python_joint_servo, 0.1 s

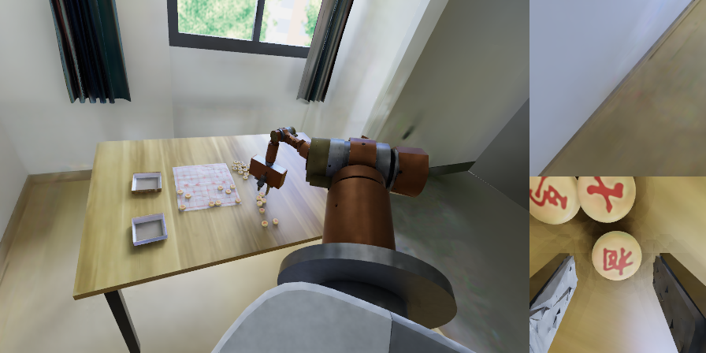R joints 93 -39 -66 -61 59 85 -110, 434 -859 31, 0 0 -100, 100 -7 0, 33. L joints 73 98 -94 -82 10 45 -17, 611 471 -73, 65 2 -76, 2 -100 -1, 84. Base. Head -62 45. Camera 140 -46 778, 27 -74 -61, -87 -46 17
right.servo_j([1.626, -0.688, -1.144, -1.056, 1.029, 1.487, -1.920])
right.gripper.move(0.033)
left.servo_j([1.279, 1.704, -1.641, -1.425, 0.171, 0.791, -0.300])
left.gripper.move(0.084)
base.move(0.000, 0.000, 0.000)
head.move(-1.076, 0.785)

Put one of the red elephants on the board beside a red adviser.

right.servo_j([1.643, -0.698, -1.156, -1.038, 1.019, 1.475, -1.928])
right.gripper.move(0.032)
left.gripper.move(0.083)
